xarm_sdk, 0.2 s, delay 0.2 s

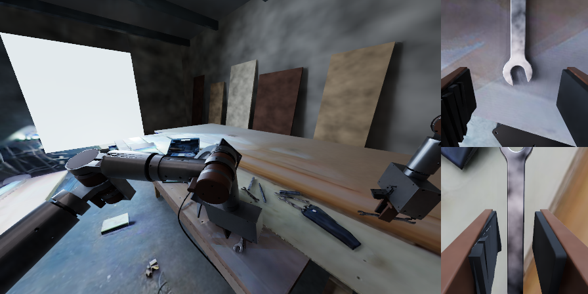R 513 -503 95, 15 11 -98, 88 -47 8, 20. L 478 -45 52, 22 -14 -96, -54 -84 0, 51. Base. Camera 132 -2 437, 96 0 -29, 0 -100 -2
right.set_servo_cartesian([512.6, -502.8, 95.2, 175.2, -9.6, 62.4])
right.set_gripper_position(242)
left.set_servo_cartesian([477.5, -44.8, 51.6, -180.0, -15.3, -32.5])
left.set_gripper_position(597)
base.move(0.0, 0.0, 0.0)

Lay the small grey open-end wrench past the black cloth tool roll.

right.set_servo_cartesian([446.5, -509.2, 49.3, 179.5, -13.8, 52.9])
right.set_gripper_position(0)
left.set_servo_cartesian([477.4, -44.8, 51.3, -179.9, -15.2, -32.5])
left.set_gripper_position(594)
base.move(0.0, 0.0, -0.2)
